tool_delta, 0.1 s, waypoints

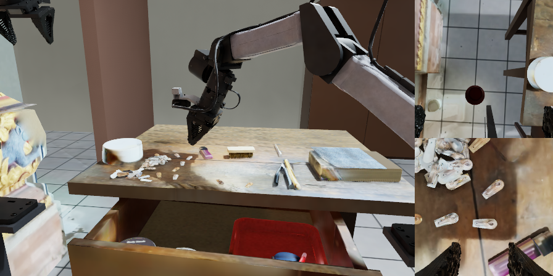R -33 228 763, -39 91 11, 29 1 96, 39. L -425 -26 752, 5 88 47, 99 1 -11, 94. Camera 287, 0 29 96, 100 0 0

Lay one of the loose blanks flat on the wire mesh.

R499503515499500500501
